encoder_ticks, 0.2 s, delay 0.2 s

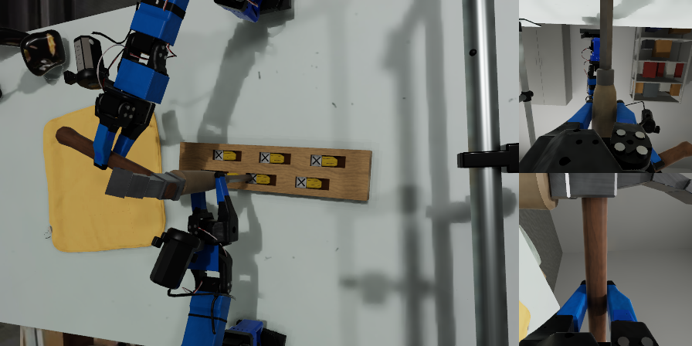R joints 25 -17 15 0 1, 111 -24 298, 35 94 3, 2 -4 100, 16. L joints -10 -14 42 -26 95, 23 10 176, 5 -100 -4, 100 5 -4, 29. Camera -273 -21 699, 38 2 -93, -92 -3 -38
2327,1852,2223,2051,2062,16,1932,1891,2528,1750,3126,29

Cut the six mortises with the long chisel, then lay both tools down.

2333,1846,2124,2159,2016,0,1932,1893,2531,1746,3126,0
